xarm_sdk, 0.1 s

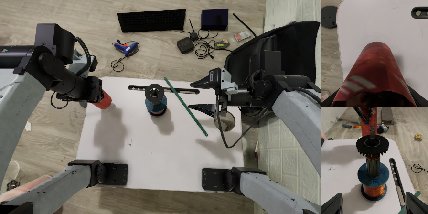R 242 -74 431, 7 94 -33, 100 -8 -1, 63. L 245 239 399, 13 1 -99, -2 -100 -1, 58. Camera 84 4 871, 26 3 -96, 5 -100 -2
right.set_servo_cartesian([241.7, -74.3, 431.4, -178.5, -70.4, 84.0])
right.set_gripper_position(549)
left.set_servo_cartesian([245.2, 238.6, 398.6, -179.5, -7.7, -1.2])
left.set_gripper_position(498)

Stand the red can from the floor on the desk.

right.set_servo_cartesian([241.7, -74.2, 431.3, -178.6, -70.4, 84.0])
right.set_gripper_position(561)
left.set_servo_cartesian([254.1, 200.0, 374.5, -180.0, -6.8, -6.5])
left.set_gripper_position(449)
